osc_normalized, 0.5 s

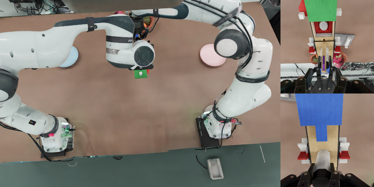R 422 -44 293, -31 1 -95, 1 -100 -1, 31. L 337 -42 381, 67 2 -74, -1 100 1, 45. Camera -203 -15 1121, 34 -2 -94, -8 -100 -1

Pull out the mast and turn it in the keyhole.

[0.000, 0.000, 0.000, 0.000, 0.000, 0.000, 1.00, 0.001, -0.001, -0.001, 0.000, 0.002, 0.004, -0.05]
